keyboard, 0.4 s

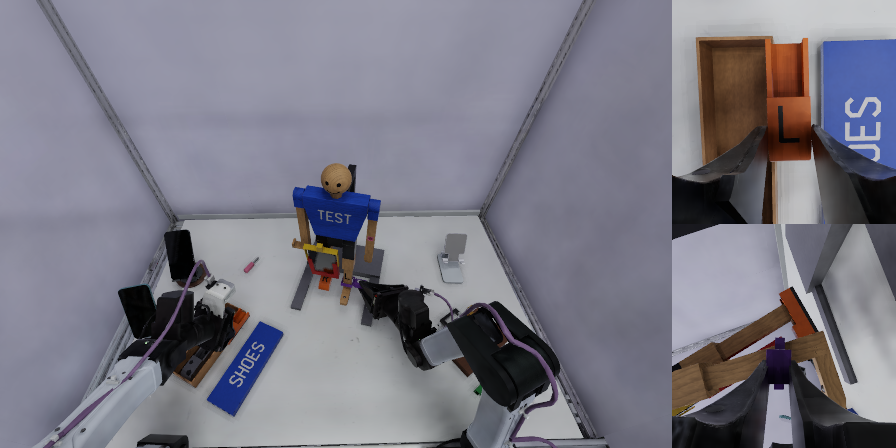R 78 738 474, -37 28 88, -9 94 -33, 15. L -280 750 355, 29 69 66, 91 1 -41, 31. Camera 836, 0 72 69, 100 0 0

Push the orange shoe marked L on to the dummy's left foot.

R> x15 L> d46 r4 s13 q3 x31
